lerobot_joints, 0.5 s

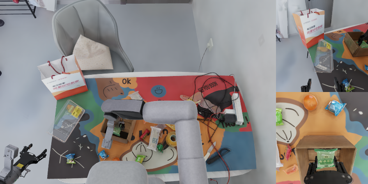R joints 96 1 -122 -80 15 2 61, 369 61 85, 1 0 -100, 33 95 0, 45. L joints 46 17 -59 -119 -12 24 -69, 253 434 167, 74 -29 -60, -38 -92 -2, 70. Camera 47 -30 1237, 42 -2 -91, -4 -100 1
{"right_j1.pos": 95.5, "right_j2.pos": 0.7, "right_j3.pos": -121.5, "right_j4.pos": -79.6, "right_j5.pos": 15.1, "right_j6.pos": 2.2, "right_j7.pos": 60.6, "right_grip.pos": 64, "left_j1.pos": 45.5, "left_j2.pos": 17.1, "left_j3.pos": -59.0, "left_j4.pos": -118.9, "left_j5.pos": -11.9, "left_j6.pos": 24.5, "left_j7.pos": -69.3, "left_grip.pos": 100}

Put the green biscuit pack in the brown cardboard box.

{"right_j1.pos": 92.3, "right_j2.pos": -0.1, "right_j3.pos": -122.8, "right_j4.pos": -77.1, "right_j5.pos": 13.7, "right_j6.pos": 1.9, "right_j7.pos": 58.9, "right_grip.pos": 60, "left_j1.pos": 45.5, "left_j2.pos": 17.1, "left_j3.pos": -59.0, "left_j4.pos": -118.9, "left_j5.pos": -11.9, "left_j6.pos": 24.5, "left_j7.pos": -69.3, "left_grip.pos": 100}
